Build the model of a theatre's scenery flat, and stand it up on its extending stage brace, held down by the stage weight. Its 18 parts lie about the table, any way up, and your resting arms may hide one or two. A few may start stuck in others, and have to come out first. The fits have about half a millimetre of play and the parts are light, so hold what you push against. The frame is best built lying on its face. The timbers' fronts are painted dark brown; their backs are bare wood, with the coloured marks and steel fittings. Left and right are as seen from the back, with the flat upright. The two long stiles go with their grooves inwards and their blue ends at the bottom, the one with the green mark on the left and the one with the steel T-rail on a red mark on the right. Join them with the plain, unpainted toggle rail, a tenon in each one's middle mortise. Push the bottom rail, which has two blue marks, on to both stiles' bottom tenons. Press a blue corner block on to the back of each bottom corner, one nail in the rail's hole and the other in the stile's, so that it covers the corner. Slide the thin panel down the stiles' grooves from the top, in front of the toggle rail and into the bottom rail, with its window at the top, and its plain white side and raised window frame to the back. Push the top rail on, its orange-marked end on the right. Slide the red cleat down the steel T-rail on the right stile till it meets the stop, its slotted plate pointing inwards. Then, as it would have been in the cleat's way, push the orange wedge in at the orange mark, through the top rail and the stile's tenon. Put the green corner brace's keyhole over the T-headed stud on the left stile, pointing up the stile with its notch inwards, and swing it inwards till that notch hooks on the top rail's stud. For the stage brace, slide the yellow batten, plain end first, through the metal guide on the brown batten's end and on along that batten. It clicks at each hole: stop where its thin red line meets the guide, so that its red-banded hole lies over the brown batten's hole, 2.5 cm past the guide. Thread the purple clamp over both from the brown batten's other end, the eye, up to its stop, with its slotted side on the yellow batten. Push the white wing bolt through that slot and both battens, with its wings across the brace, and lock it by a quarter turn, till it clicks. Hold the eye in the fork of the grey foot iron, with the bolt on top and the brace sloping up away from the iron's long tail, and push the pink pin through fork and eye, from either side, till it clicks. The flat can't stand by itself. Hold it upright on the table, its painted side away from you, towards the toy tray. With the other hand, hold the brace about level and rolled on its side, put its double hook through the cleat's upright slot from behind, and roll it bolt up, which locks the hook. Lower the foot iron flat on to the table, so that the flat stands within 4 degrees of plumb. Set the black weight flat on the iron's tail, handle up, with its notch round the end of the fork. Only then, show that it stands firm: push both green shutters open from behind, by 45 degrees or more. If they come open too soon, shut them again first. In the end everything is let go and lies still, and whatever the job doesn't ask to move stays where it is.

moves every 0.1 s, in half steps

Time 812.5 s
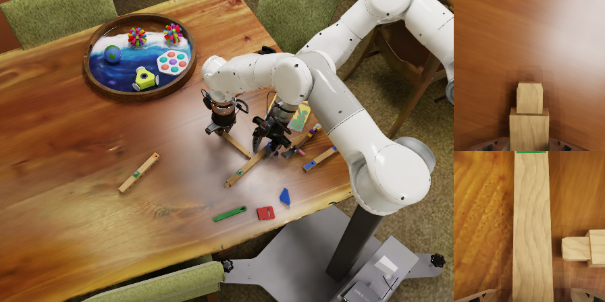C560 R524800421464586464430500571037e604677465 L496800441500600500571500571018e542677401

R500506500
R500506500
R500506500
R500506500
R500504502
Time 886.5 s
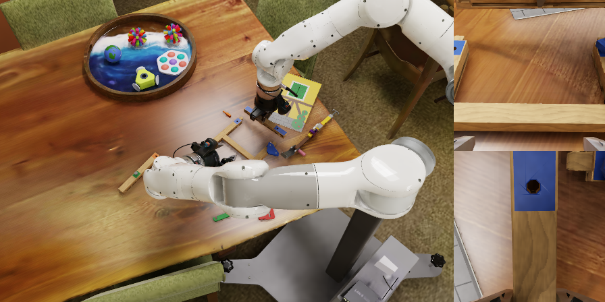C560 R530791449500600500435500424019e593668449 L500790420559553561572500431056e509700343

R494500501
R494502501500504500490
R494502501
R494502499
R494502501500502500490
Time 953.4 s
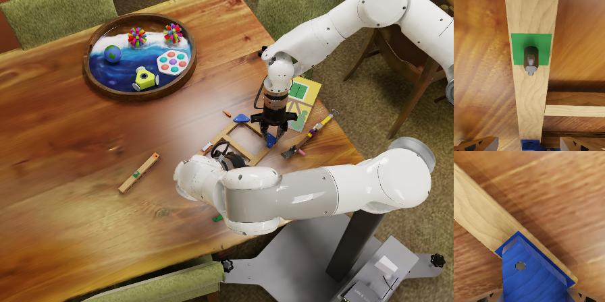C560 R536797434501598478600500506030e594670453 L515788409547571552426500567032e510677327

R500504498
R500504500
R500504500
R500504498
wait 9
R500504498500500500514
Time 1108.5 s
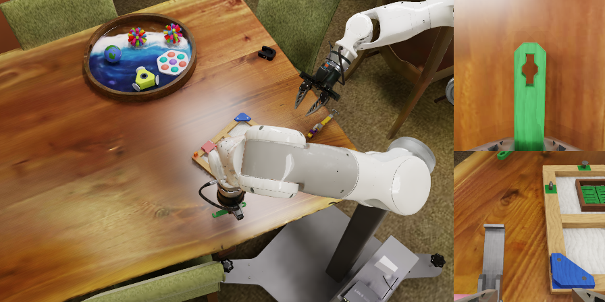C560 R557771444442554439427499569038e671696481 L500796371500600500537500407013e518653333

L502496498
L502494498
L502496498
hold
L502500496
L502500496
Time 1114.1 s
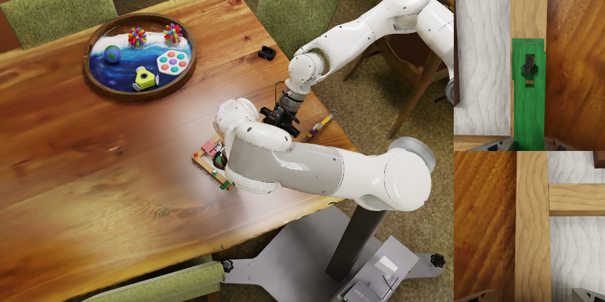C560 R531797428466587464427500568038e624696479 L503792397500600500573500432014e513663341

R500506498 L498508502
R500506498 L498506502
R498508500 L500504502
R498506500 L498502504
R500504500 L498504504
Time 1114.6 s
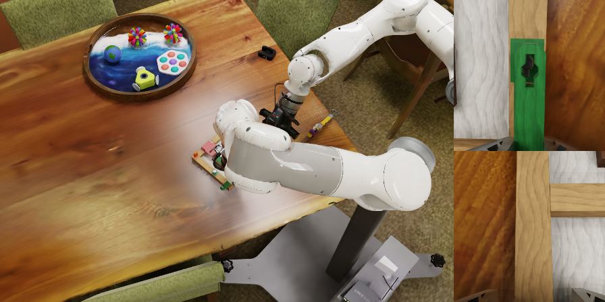C560 R531798427466587464427500568038e624697478 L503793397500600500573500432014e512664342

R500504500 L498504504
R500506500
R498506500
R498506498
R498504498
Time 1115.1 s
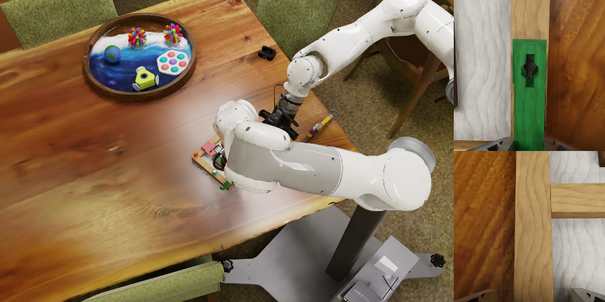C560 R530799427466587464427500568038e623698478 L503794397500600500573500432014e512664342

R500504500
R500504500
R500504500
R498506498
R498506500
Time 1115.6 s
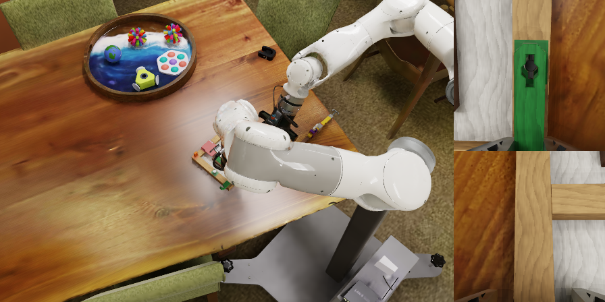C560 R530800427466587464427500568038e623698478 L503794398500600500573500432014e512664342

R500506500
hold
hold
hold
hold
R500500500500500500462
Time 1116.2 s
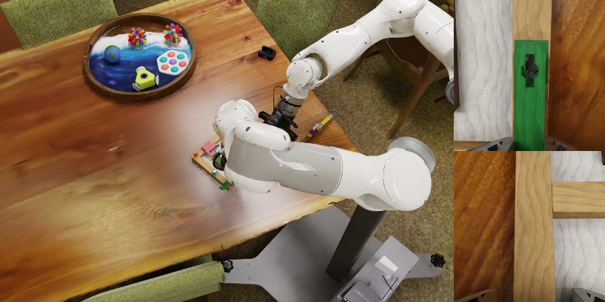C560 R530800427466587464427500568030e622698477 L503794398500600500573500432014e512664342

R500500500500500500462
R500500500500500500477
R500500500500500500480
R500500500500500500480
R500500500500500500480
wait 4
L500502500
hold
L500504500498500500490
L500504500
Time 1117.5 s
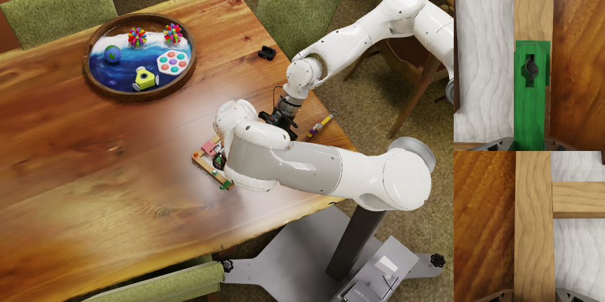C560 R530800427466587464427500568020e622698477 L503794398500600500573500432014e512664343

L502506498
L502506498
L500506498
L498506500
L498508500
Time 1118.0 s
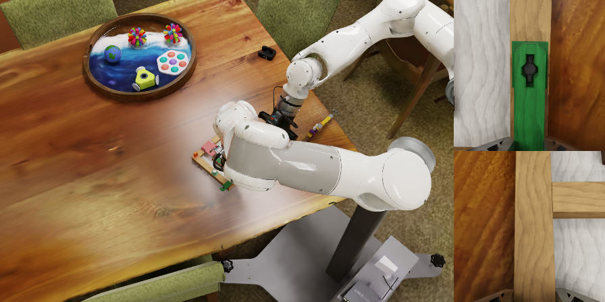C560 R530800427466587464427500568020e622698477 L503796398500600499573500432014e512665344

L500508500
L500506500
L500506500
L500506500
L500508500
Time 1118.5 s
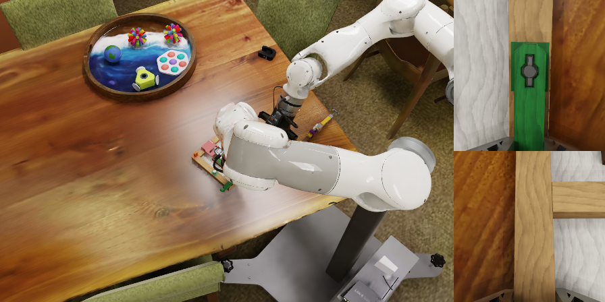C560 R530800427466587464427500568020e622698477 L503797398500600499573500432014e512666344

L500504500
hold
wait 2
L500500500500500500514
L500500500500500500508
L500500500500506500505
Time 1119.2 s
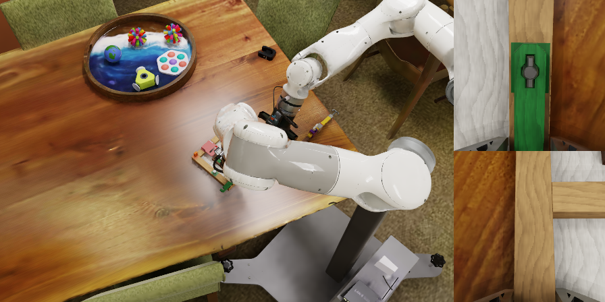C560 R530800427466587464427500568020e622698477 L503798398500600500573500431022e512666345

L498500502500510500500
L496498500498510500500
L494498499500510500500
L494498501500512502500
L494500499498512502500
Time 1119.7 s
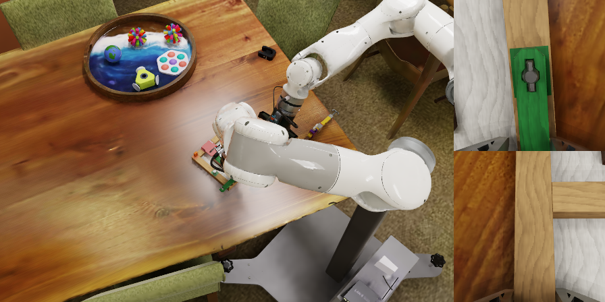C560 R530800427466587464427500568020e622698477 L503798399500600500565500424021e512665346

L496500500498512500500
L494500499500510500500
L494500499500510500500
L494498499498510502500
L494498499498510502500
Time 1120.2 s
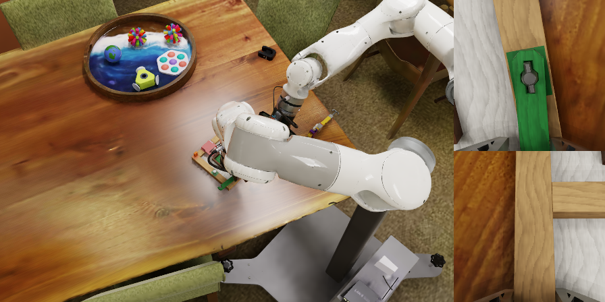C560 R530800427466587464427500568020e622698477 L502798400500600500557500418021e512665348

L494500501500512500500
L492500499500512500500
L494500499498510502500
L494498499498510502500
L496498502500512500500
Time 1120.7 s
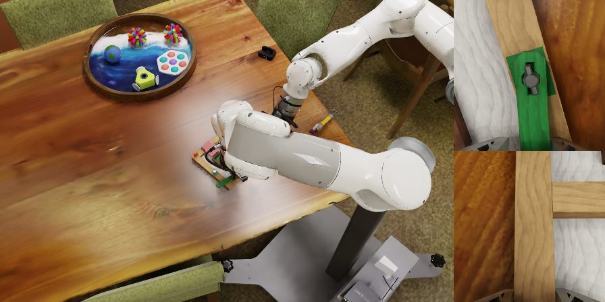C560 R530800427466587464427500568020e622698477 L502798401500600500548500413021e513664349

L494500499500510500500
L494500499498510502500
L494500499498512502500
L496500500500512500500
L494500499500510500500
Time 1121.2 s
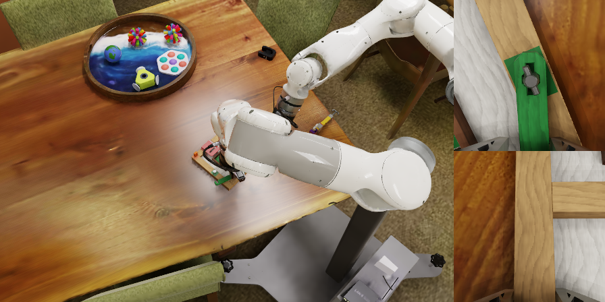C560 R530800427466587464427500568020e622698477 L501798402500600500539500408021e513664350

L494498499498510502500
L494498499498510502500
L496500502500512500500
L494500501500512500500
L494500501500510502500
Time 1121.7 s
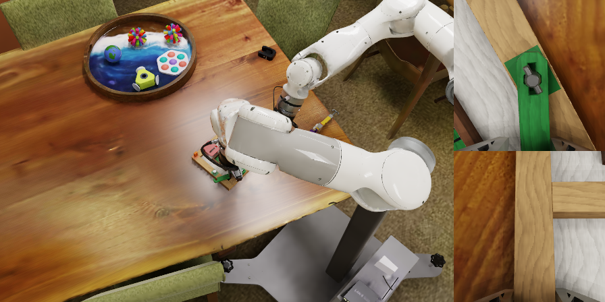C560 R530800427466587464427500568020e622698477 L501798403500600500530500404021e513664351

L494500499498510502500
L496500500498510500500
L494500499500510500500
L496502500500512502500
L496500500498512502500
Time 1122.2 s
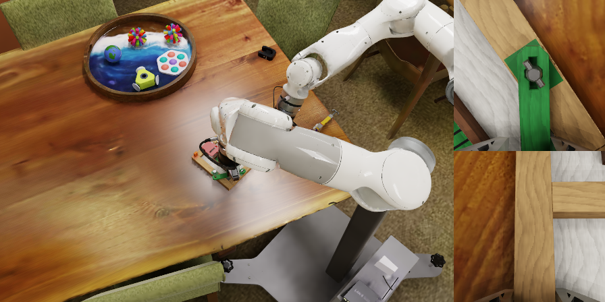C560 R530800427466587464427500568020e622698477 L500798404500600500520500402021e513663353

L500500502498512500500
L496500500500510500500
L496502500500510502500
L496502500500510502500
L500500502498512500500
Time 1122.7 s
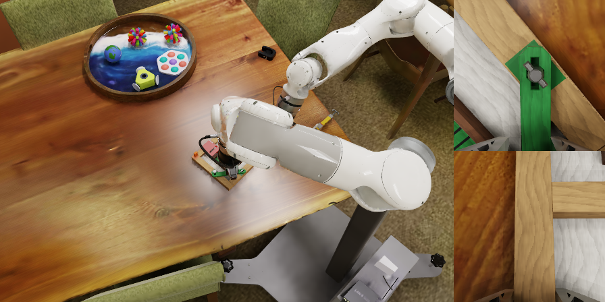C560 R530800427466587464427500568020e622698477 L500798405500600500510500400021e514663354

L498500500498512500500
L496500500500510500500
L498502500500510500500
L496502502500510502500
L496500502498512502500
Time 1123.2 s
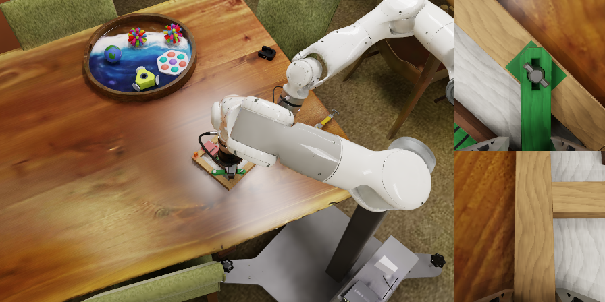C560 R530800427466587464427500568020e622698477 L500797406500600500500500400021e514663355

L498502500498512500500
L498502502500510500500
L498500504500510500500
L498500504500506502500
L496500502
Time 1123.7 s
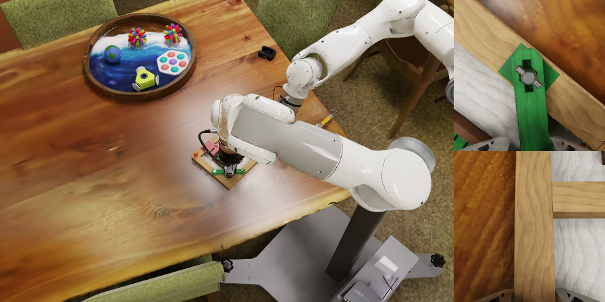C560 R530800427466587464427500568020e622698477 L500798406500600499492499400021e514663356

hold
hold
hold
L498500500502500500505
L500500500502500500505
hold
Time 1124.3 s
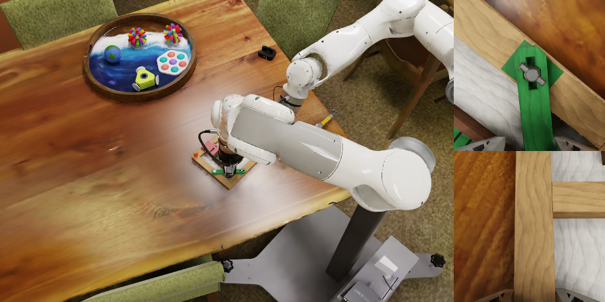C560 R530800427466587464427500568020e622698477 L500798406499600500492500400025e514663356

hold
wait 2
R500500500500500500514
R500500500500500500512
R500500500500500500510
hold
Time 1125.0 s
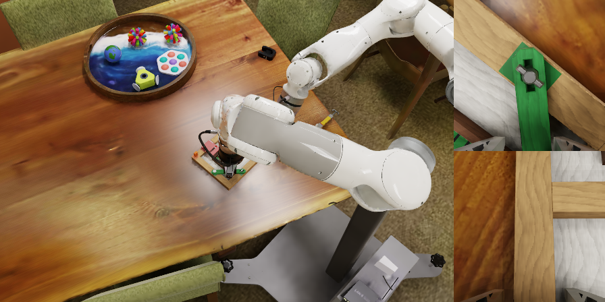C560 R530800427466587464427500568031e623698478 L500798406499600500492500400026e515662355

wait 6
R507470509 L500468500
R516440516 L502438500498500500500
R519436524505492505500 L494436497504488502500
R526450521511484507500 L491452489507476505500
R528476519511482507500 L489478478509470507507
